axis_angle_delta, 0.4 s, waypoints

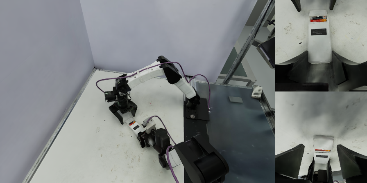R 387 -124 33, 1 2 -100, -62 -78 -2, 76. L 281 -43 18, 69 -63 -36, -67 -74 1, 54. Camera 234 381 826, 12 -67 -73, -98 -19 1

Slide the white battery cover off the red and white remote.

right position: -1.0 -0.3 -2.1; rotation: -0.40 0.92 0.00 3.0; gripper: 7.6
left position: -0.9 1.3 -2.5; rotation: 0.85 0.53 0.00 5.9; gripper: 2.0
